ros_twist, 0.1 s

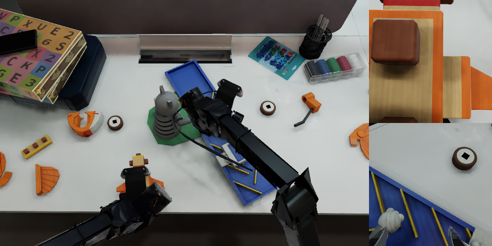R 468 -108 130, 58 -39 -71, -54 -84 2, 53. L 230 141 72, 52 7 -85, 12 -99 -1, 31. Camera 5 1 938, 47 2 -88, 0 -100 -2

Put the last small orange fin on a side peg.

right_twist: {linear: {x: 0.000, y: 0.000, z: 0.000}, angular: {x: 0.00, y: 0.00, z: 0.00}}
right_gripper: {position: 0.054}
left_twist: {linear: {x: -0.001, y: 0.001, z: -0.016}, angular: {x: 0.00, y: 0.00, z: 0.00}}
left_gripper: {position: 0.000}
